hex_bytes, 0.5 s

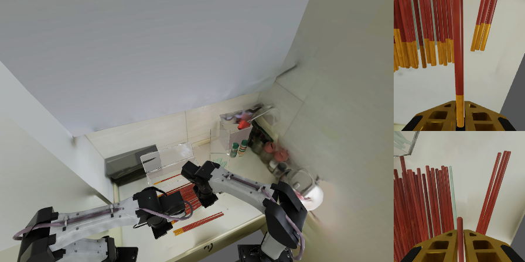R 28 736 256, 1 100 -1, 50 -1 -86, 4. L -144 734 156, 0 100 0, 50 0 -87, 5. Camera 840, -1 74 67, 100 1 0

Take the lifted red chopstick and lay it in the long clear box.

8057FD7F58048107FBFFF7E47F07FB8017F47FEFFF
